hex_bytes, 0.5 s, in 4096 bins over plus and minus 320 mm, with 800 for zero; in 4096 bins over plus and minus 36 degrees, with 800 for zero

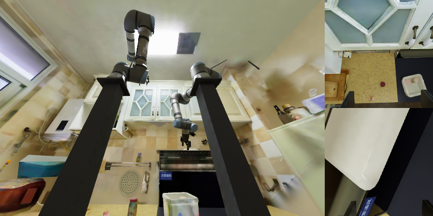R 245 -194 1069, 2 76 65, 38 59 -71, 87. L -247 -889 835, 2 88 48, 100 -1 -1, 88. Camera 305, 0 -55 83, 100 0 0

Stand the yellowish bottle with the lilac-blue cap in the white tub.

A6B7AF84BA13832CE1000800800800800800800000
